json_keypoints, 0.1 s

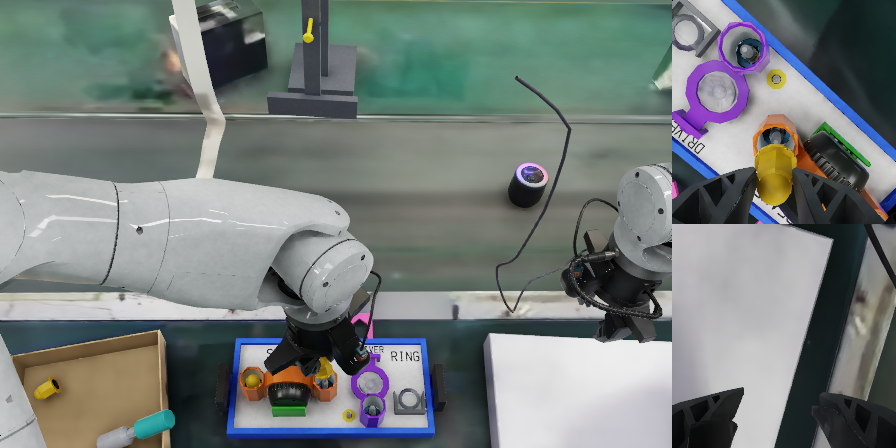R 362 -342 144, 0 0 -100, 98 18 0, 45. L 310 19 112, -4 -3 -100, -64 76 0, 19. Camera 0 11 855, 58 -1 -81, 0 -100 1
{"right": {"points": [361.7, -342.5, 263.8, 329.7, -348.2, 143.8, 393.6, -336.6, 143.8]}, "left": {"points": [313.9, 22.9, 231.8, 297.3, 33.9, 112.0, 322.1, 4.4, 112.0]}}

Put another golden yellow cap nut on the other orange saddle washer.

{"right": {"points": [361.8, -342.5, 263.8, 329.8, -348.1, 143.8, 393.7, -336.5, 143.8]}, "left": {"points": [313.1, 19.7, 213.6, 301.6, 23.9, 93.8, 314.5, 8.6, 93.7]}}
